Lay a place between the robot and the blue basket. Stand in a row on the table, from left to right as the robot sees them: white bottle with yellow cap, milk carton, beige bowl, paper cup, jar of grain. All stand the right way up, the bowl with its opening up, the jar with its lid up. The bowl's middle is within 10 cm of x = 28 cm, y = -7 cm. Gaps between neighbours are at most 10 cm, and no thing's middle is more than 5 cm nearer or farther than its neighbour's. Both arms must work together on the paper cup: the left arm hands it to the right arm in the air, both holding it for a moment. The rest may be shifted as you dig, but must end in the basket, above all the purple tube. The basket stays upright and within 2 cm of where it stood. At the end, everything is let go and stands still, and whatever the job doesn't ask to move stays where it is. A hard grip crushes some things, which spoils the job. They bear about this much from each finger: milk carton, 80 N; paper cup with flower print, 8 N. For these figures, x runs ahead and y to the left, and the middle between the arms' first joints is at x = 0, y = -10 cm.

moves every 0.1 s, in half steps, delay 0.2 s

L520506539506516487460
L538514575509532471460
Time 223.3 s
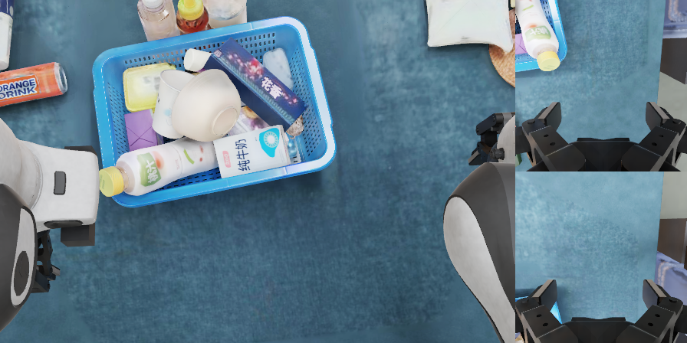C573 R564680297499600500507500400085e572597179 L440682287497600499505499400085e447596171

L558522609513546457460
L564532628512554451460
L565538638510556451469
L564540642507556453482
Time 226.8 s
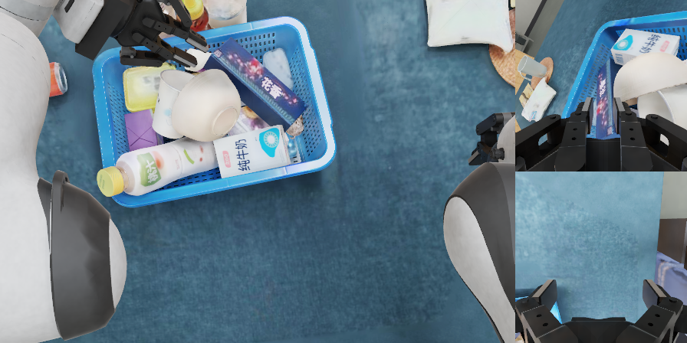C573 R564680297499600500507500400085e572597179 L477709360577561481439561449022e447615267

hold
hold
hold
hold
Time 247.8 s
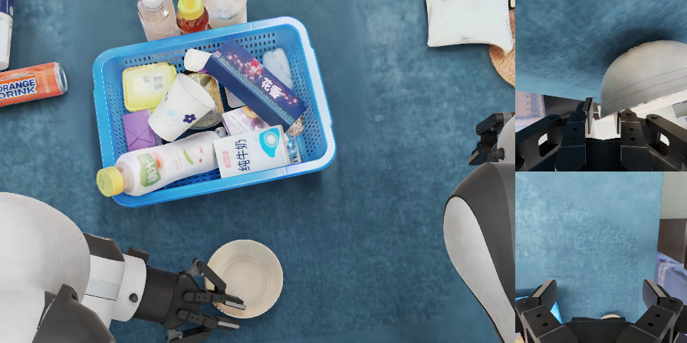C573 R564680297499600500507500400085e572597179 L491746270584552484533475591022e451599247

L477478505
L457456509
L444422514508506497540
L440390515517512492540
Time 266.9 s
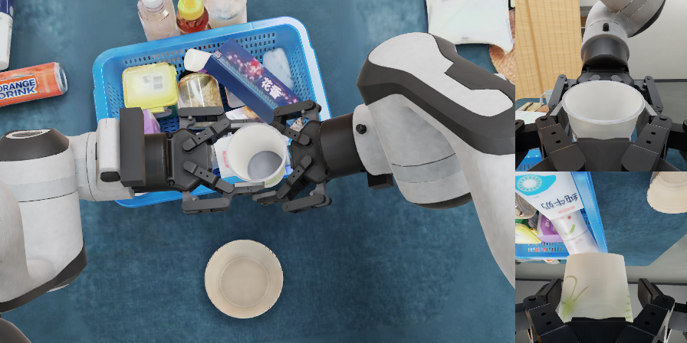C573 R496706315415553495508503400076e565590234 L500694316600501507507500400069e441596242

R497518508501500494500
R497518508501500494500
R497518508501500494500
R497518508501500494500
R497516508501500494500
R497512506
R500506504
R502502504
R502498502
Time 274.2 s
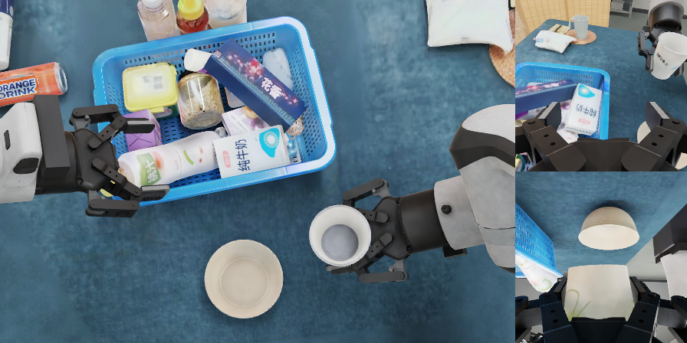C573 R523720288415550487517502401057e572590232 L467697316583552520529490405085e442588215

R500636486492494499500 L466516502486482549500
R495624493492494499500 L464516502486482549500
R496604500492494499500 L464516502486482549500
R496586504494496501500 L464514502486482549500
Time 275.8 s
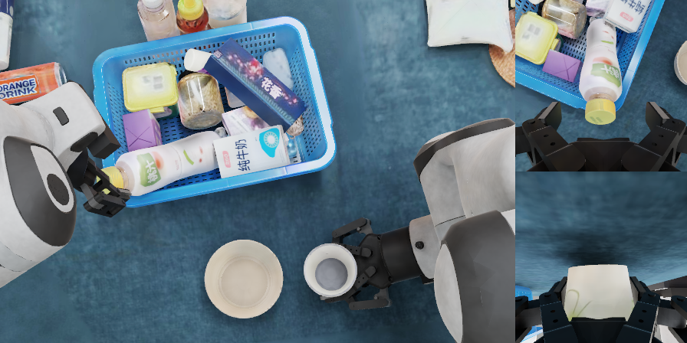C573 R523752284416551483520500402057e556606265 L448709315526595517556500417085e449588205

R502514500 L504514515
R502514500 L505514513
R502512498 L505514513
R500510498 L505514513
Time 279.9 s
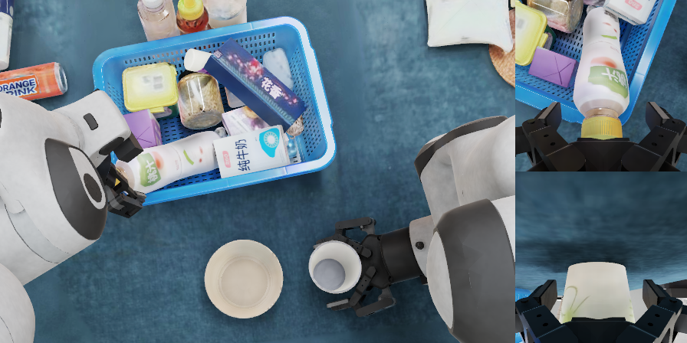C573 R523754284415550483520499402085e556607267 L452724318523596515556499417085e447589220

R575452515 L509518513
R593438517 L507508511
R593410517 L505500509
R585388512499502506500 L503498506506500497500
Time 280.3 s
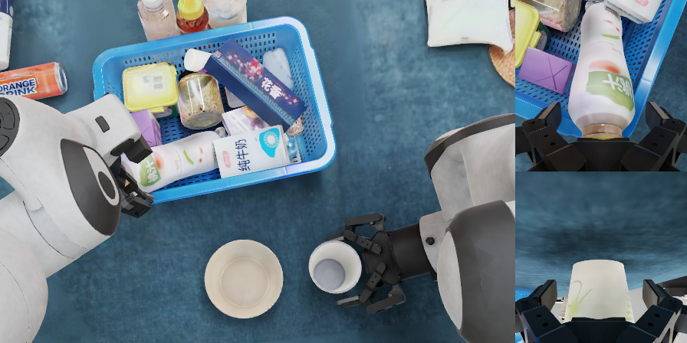C573 R530751286416552482520499402085e559604264 L453728319524596514556498417085e446590226

R570378506499500508500 L504498504506500499460
R556374502499500508500 L504498502504500498460
R543386497499500506500 L504498502504500498460
R537402494 L504498502504500498473
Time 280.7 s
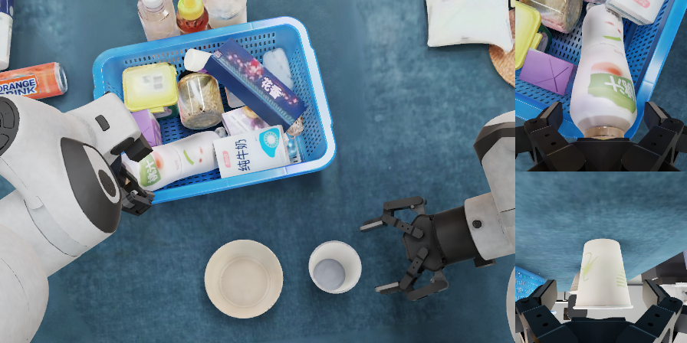C573 R541737290416552483519499402085e568597253 L453728319524596515556499417067e446590226

R529424489 L504498502504500498482
R528440487497498506500 L504500502504500498482
R522464484497498506500 L504498502504500498483
R518480484496496504500 L502498500
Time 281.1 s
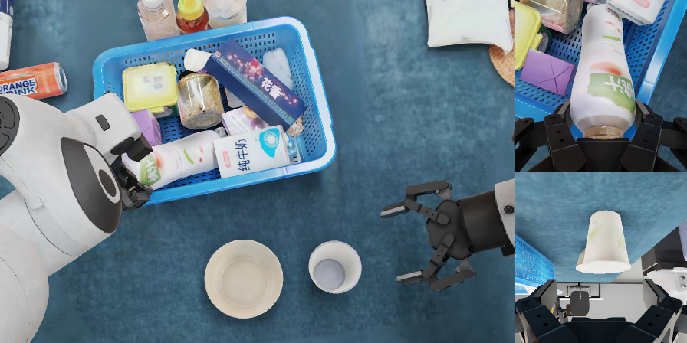C573 R545724292416552485518500402085e574592241 L453728319524596515556499417058e446590226

R516492482496496504500 L509478505497500510490
R514496482494496503500 L515458510490500521490
R514496483496496504500 L521436512480500532490
R514494483496496504500 L525420511476498535490
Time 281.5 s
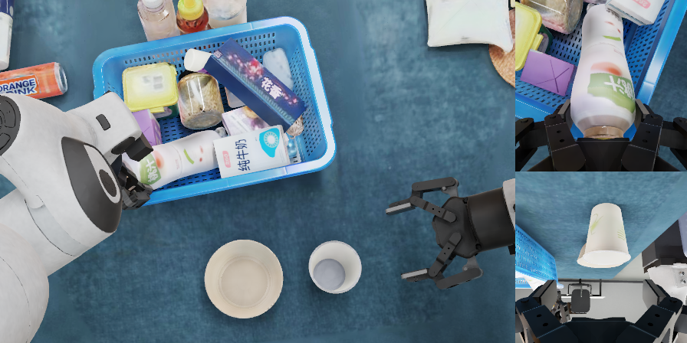C573 R546722291415551485517501402085e575591237 L454727320521597513555500417058e446590226

R514494485496496504500 L525404511473498539490
R514494485496496504500 L527392513473498543490
R514494485496496504500 L529382513472498547490
R514494485496496504500 L530380516472498549490
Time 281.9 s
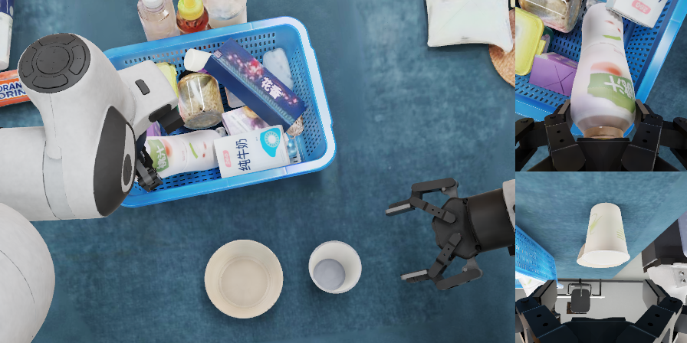C573 R545722291415551485517501402085e575591237 L457718323502600499555498417058e447590225

R514494485496496504500 L534374520472498549490
R515496490 L537372526470498547490
R513498495 L540372535468498547490
R508500499 L539372543468496547490
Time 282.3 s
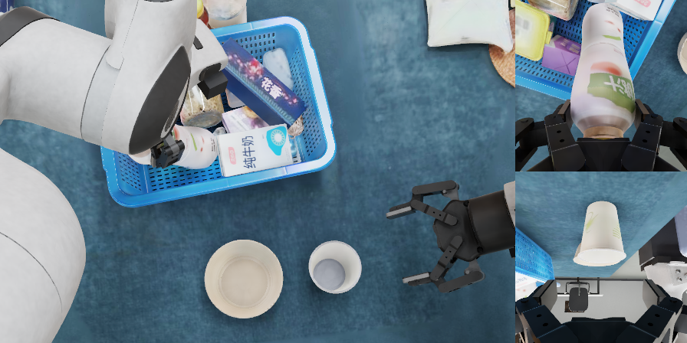C573 R546722289415550484519500402085e575591237 L463699324477596485555500416058e450591228

L512386519471492543490
L482400496473490539490
L437438454481486528490
L400464422490484517490
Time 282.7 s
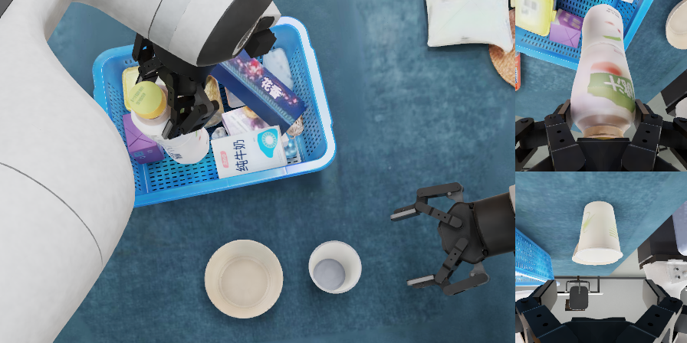C573 R547722289414549484518499402085e576591237 L467681326458586471555499417057e451594235

L379482395497484510490
R502502504 L362486373499484508490
R502502504 L361486359502486504490
R502502504 L368488354504488500490
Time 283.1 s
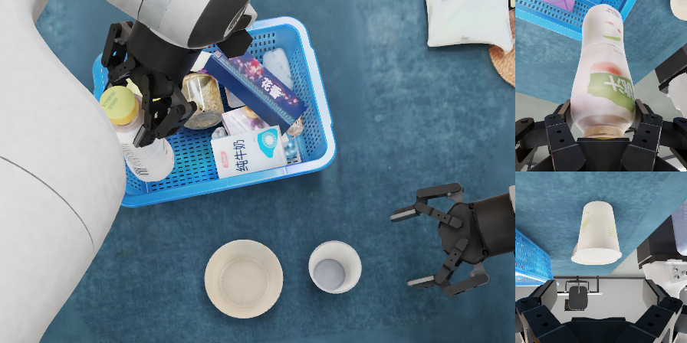C573 R547722289415549483519499402085e576591237 L454679318454580462562498421057e451593232

R502502504 L376498351504488498490
R502502502 L382508352506488497490
L399544364505490494490
L413576377505492494490
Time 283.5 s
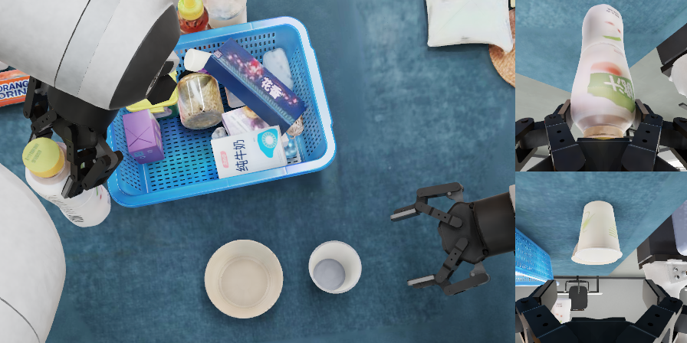C573 R547721289415549483519500402085e576591237 L434679301455579459567500426057e450589217

L443608405505494494490
L468626430
L483622452
L492610467
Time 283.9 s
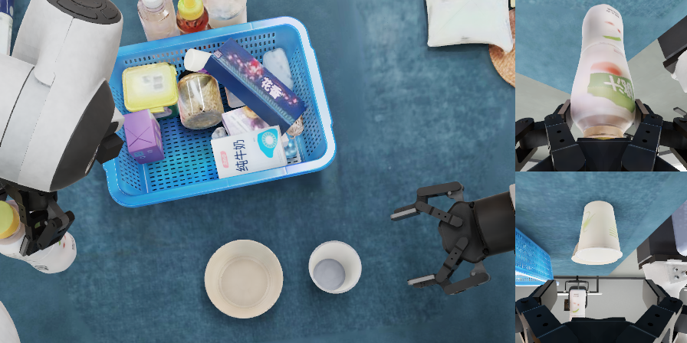C573 R547721289415549483519500402085e576591237 L424692288458581458569499428057e450588207

L492590479
L489576489
L487562492
L485554494
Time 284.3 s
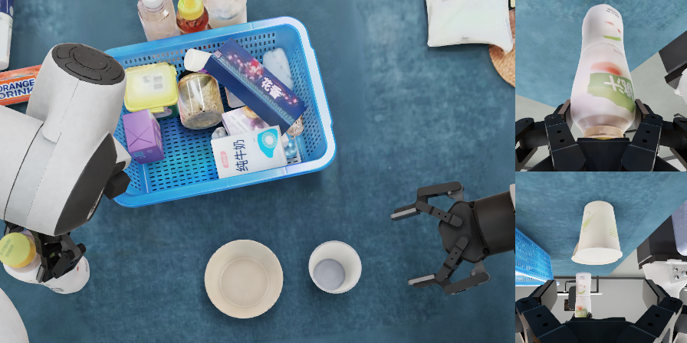C573 R547721289415549483519499402085e576591237 L425707284460582459569498428057e449588210

L485546494
L485542494
L485528494
L485516492
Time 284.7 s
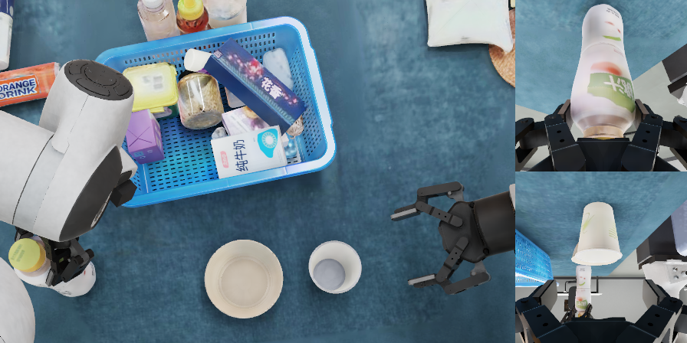C573 R547722289415549483519499402085e576591238 L425715284460582459569498428057e448588215

L485506494
L485500494501498506490
L485500494501498506490
L485500494501498506490
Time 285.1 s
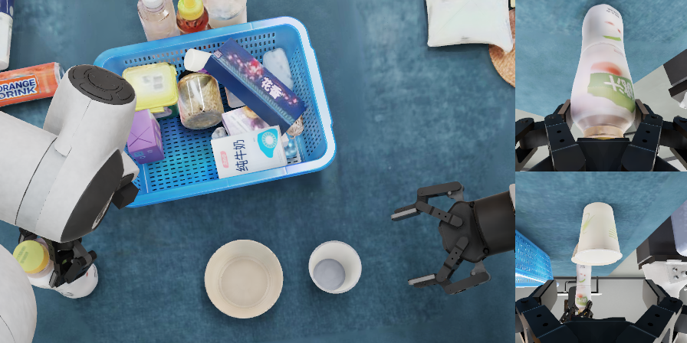C573 R547722289415549483519499402085e575591238 L425717284460582459569498428057e447589218

L485500494501498506490
L485500494501498506490
L487502492
L491502493
L496502496
L498500498
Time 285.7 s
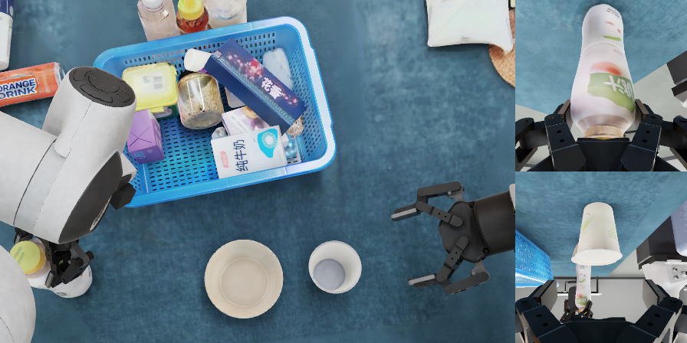C573 R547722289415549483519499402085e575591238 L423717284458581459570500428057e447589218

hold
hold
L500500498502500500528
L500500498502500500528
L500500498502500498528
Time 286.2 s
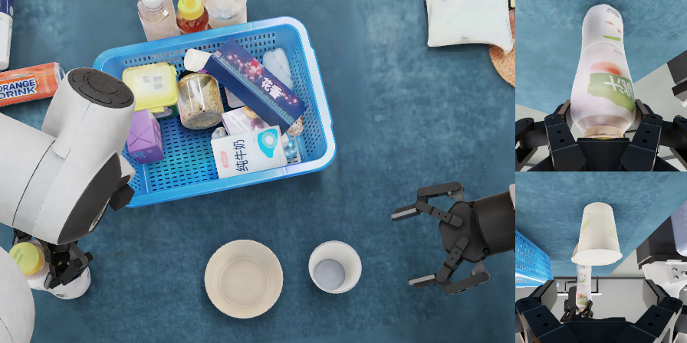C573 R547722289415549483519499402085e575591238 L423717283458581458570500429057e447589218

L500500498500500498518
L500500498500500498506
hold
hold
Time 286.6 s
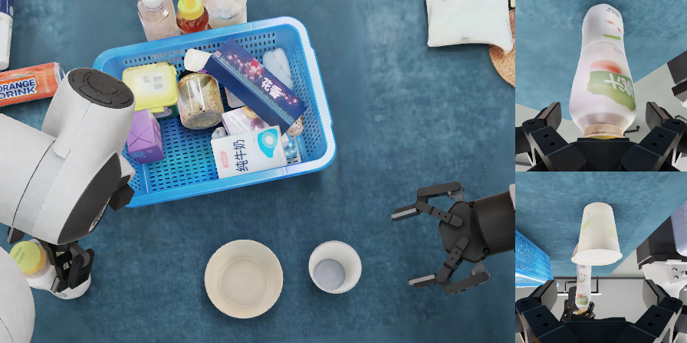C573 R547722289415549483519499402085e575591238 L423717283458581458570500429085e447589218

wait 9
L517470514
L531440528
L547414544
L561392551
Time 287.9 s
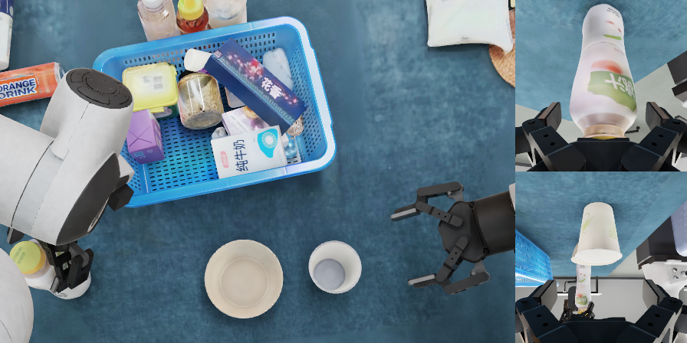C573 R547722289415549483519499402085e575591238 L424716284459581459570500429085e448589217

L581392562
L599398570
L614416580498498498500
L625432589499494494500
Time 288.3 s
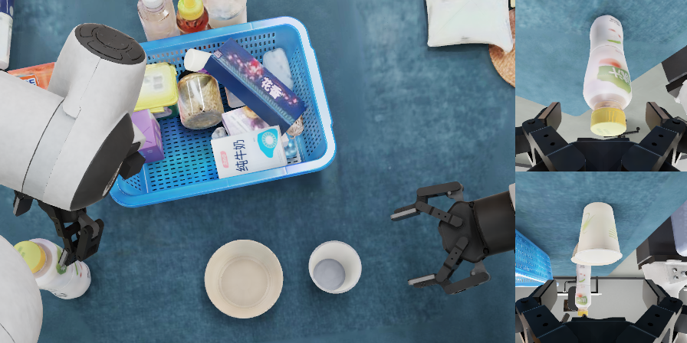C573 R547722289415549483519499402085e575591238 L432702293458582461570501428085e449588216

L619460584500484480500
L608484579501474470500
L587504564502466462500
L568512552505464460500
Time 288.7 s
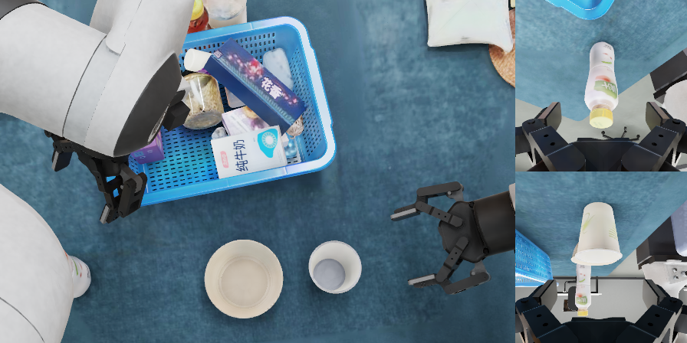C573 R547722289415549483519499402085e575591238 L448692305467587464571498430085e449589219

L555516545507464459500
L548516538509464457500
L544516533509466457500
L543516529511470455500
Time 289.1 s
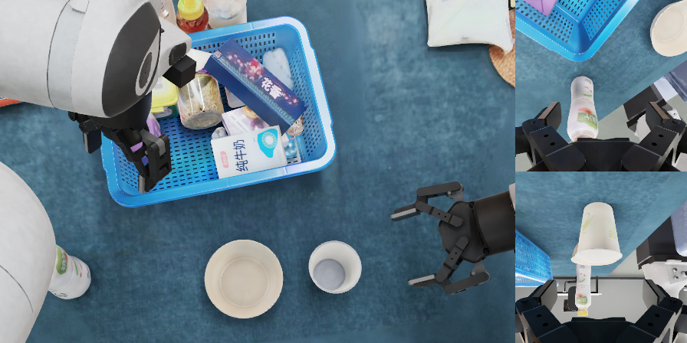C573 R547722289415549483519499402085e575591238 L456694311492593464580485442085e448590224

L541520525511470455500
L542522521511472455500
L540520517511472457500
L541518515513472457500
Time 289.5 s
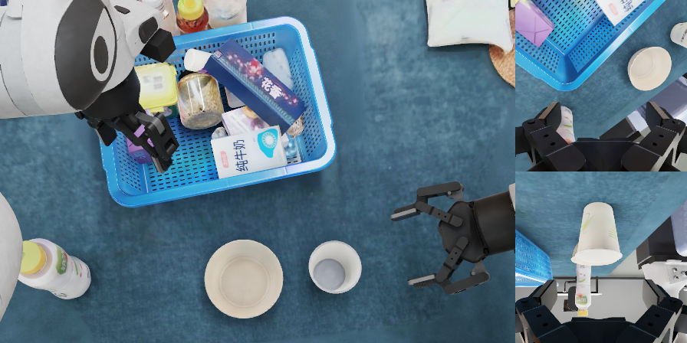C573 R547722289415549483519499402085e575591238 L462696317520594472583469454085e446590224

L541516515513470457500
L541514513513470455500
L541512513513472455500
L539510511513472457500
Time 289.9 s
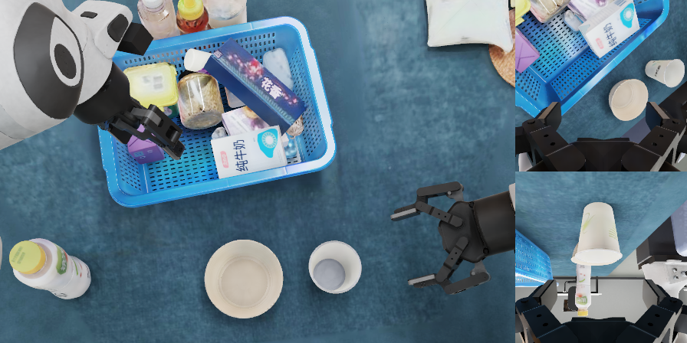C573 R547722289415549483519499402085e575591238 L466700321544588484581453464085e445590224

L539510513513472457500
L541510513513472457500
L541512515513472457500
L542516517513472457500
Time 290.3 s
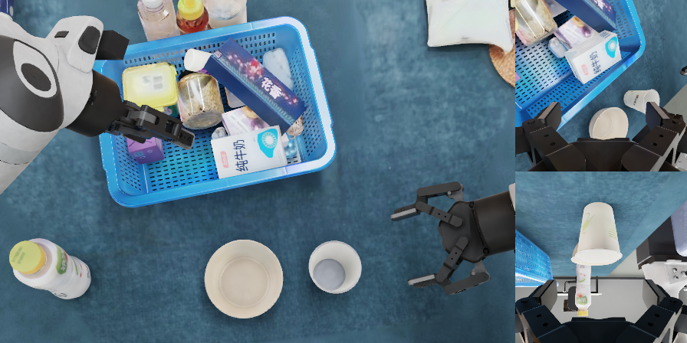C573 R547722289415549483519499402085e575591238 L471701324564577499573438472085e444590224

L542528519513472455500
L544540521513474455500
L540572521510480463500
L538598520505484470500
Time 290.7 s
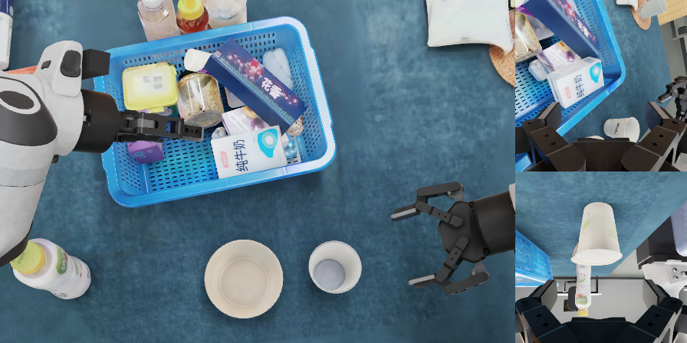C573 R547722289415549483519499402085e575591238 L476703326578560516562425477085e443591226

L534608518502492482500
L532610518499498488500
L532596518499500492500
L533578524499502494500
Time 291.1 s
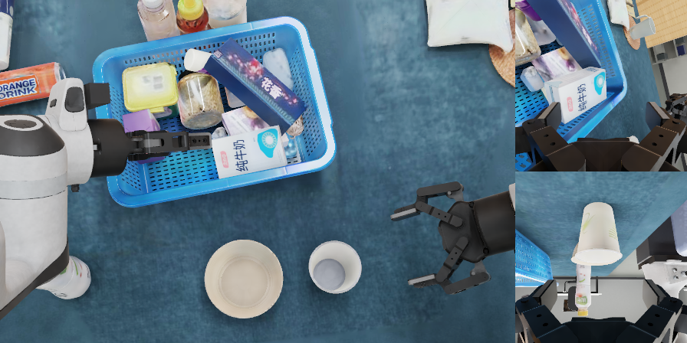C573 R547722289415549483519499402085e575591238 L478717326582551524556420479085e441594236

L533560526
L533546526
L531528524
L530516520
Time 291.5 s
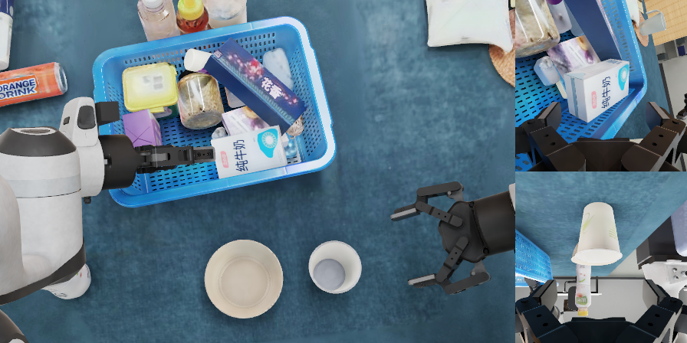C573 R547722289415549483519499402085e575591238 L478728327583551523555419480085e439598245

L530506518
L528502517
L528500517
L528502515
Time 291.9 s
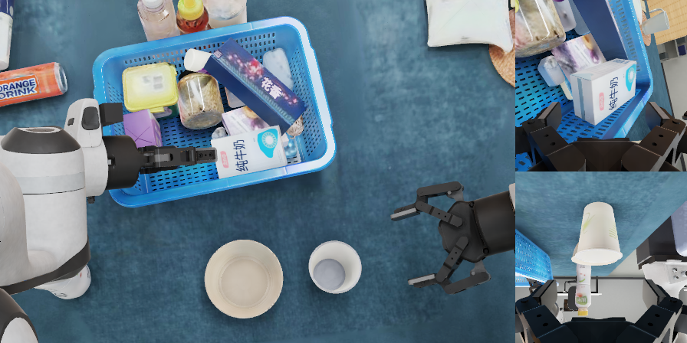C573 R547722289415549483519499402085e575591238 L479730327583551523555419479085e438599247

L528502515
L528502515
L528502515
L528502515
L525504513
L517506510
L507506505
L500504502
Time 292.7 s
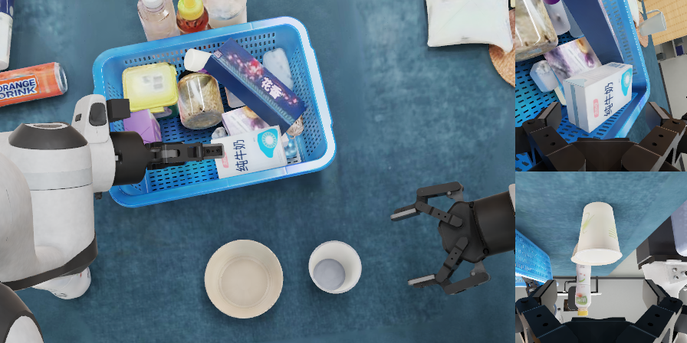C573 R547722289415549483519499402085e575591238 L482729329584550523554419479085e439600248

hold
L496496500
L496496500
L496496500
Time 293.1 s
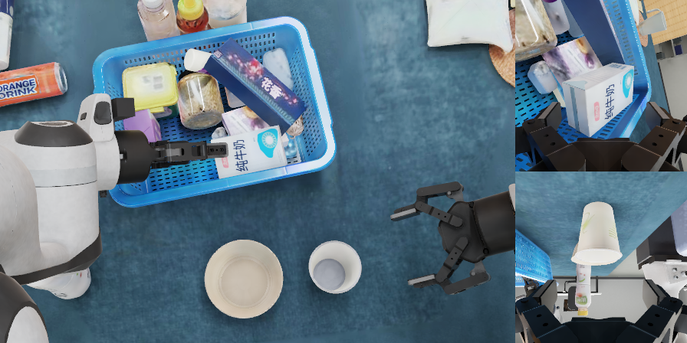C573 R547722289415549483519499402085e575591238 L483730329584549522554418479085e439601250

L496496500
L496496500
L496496500
L496496498
L496496498
L496496498
L496496498
L504510502504496498500
L511524507508494497500
L521536508508494497500
L528546505506496497500
L526540503
L526532505
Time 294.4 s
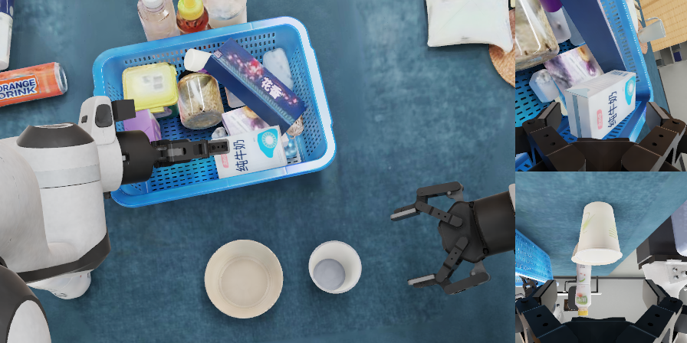C573 R547722289415549483519499402085e575591238 L484733331584547528553419477085e439602252

L523522511
L523516513
L523514513
L523516511
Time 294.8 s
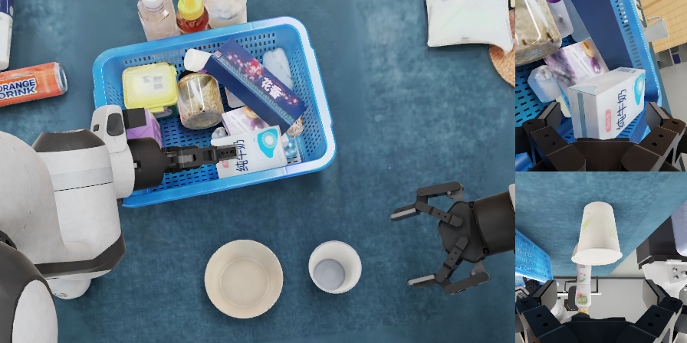C573 R547722289415549483519499402085e575591238 L487736331584546529553418477085e439605255

L523516509
L521516508
L517514506
L511510505
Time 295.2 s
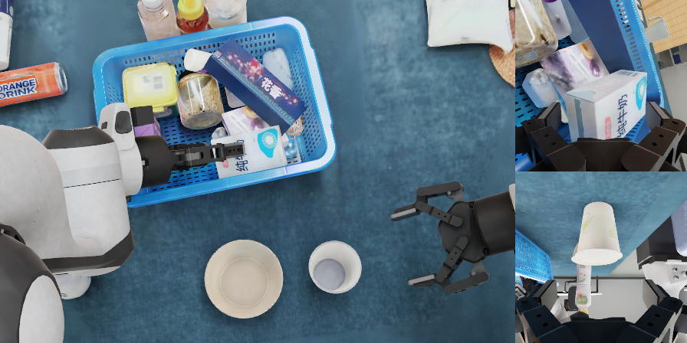C573 R547722289415549483519499402085e575591238 L489737332584546529553418477085e439606256

L507508505
L506506505
L506506503
L506506503
